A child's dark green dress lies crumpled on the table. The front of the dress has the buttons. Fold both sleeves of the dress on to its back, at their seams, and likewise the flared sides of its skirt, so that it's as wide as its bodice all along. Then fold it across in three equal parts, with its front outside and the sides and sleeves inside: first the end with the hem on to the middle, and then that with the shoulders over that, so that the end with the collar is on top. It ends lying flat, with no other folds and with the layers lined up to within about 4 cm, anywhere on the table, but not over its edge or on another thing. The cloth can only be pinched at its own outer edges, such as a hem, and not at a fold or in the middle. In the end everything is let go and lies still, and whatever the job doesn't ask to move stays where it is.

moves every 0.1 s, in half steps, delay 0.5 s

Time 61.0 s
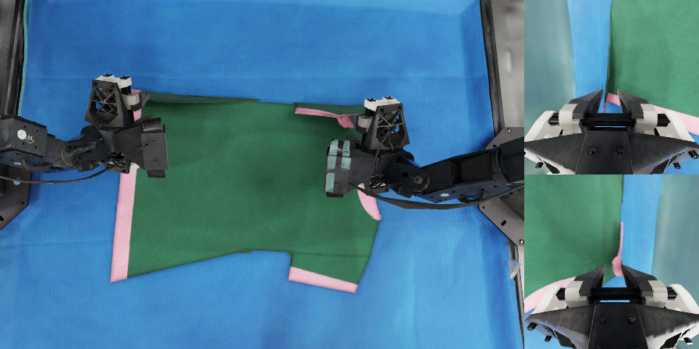C578 R544689310470574560497437577034 L459689319536571560499564423033

R509456466499500502500 L486458467498498499500
R505450425484504505500 L484454425485494498500
R499456394471508507500 L484462393473492499500
R492470370461510508500 L491476367463488498500
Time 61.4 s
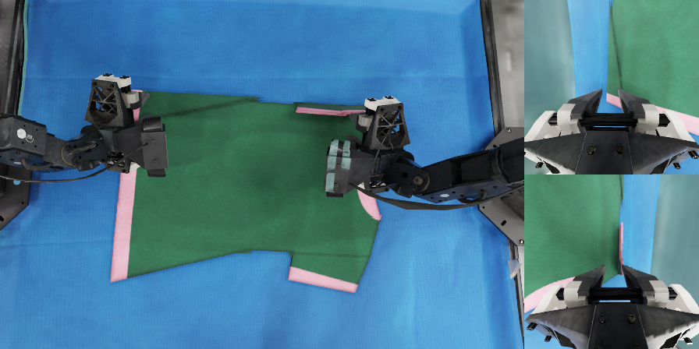C578 R544689310470574560497436577034 L459688319536571560500564423034

R488478361457512508500 L494484357457486499500
R488488356455514507500 L495494356455486498500
R484490354454514509500 L496498354455486498500
R483500353454514509500 L498508355455486498500
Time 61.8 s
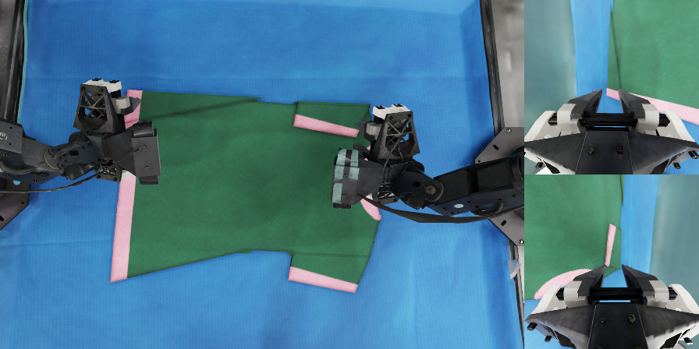C578 R545682300470577556499441581034 L457681309535575556502559419034

R484512354455514507500 L498516355455486498500
R483524361456512505500 L497530361459486500500
R483532365458510506500 L496536366460488498500
R486532389465510506500 L498536387468492500500
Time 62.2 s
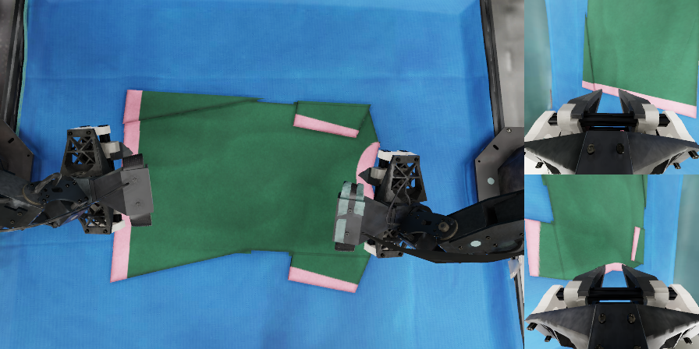C578 R544680276470588537508463593034 L456679284532587537511535407034

R488526406470508504500 L498530408473494499500
R490512444482504504500 L500518445484498500500
R490500472489500503500 L498510474493502501500
R491494488 L499506490
